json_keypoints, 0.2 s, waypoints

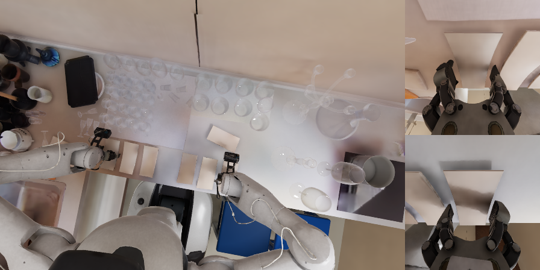R 258 -284 10, 0 0 -100, 0 -100 0, 87. L 263 310 7, 1 0 -100, 0 -100 0, 77. Camera 390 -136 1071, 5 1 -100, 18 -98 0
{"right": {"points": [257.5, -284.2, 129.9, 257.8, -230.5, 10.1, 257.3, -337.1, 9.7]}, "left": {"points": [262.0, 310.3, 127.3, 262.8, 261.9, 7.2, 263.2, 358.8, 7.3]}}

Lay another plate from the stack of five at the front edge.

{"right": {"points": [257.2, -285.2, 129.6, 257.3, -230.6, 9.8, 256.9, -339.3, 9.5]}, "left": {"points": [259.8, 309.0, 126.3, 260.1, 260.6, 6.3, 260.7, 357.3, 6.3]}}
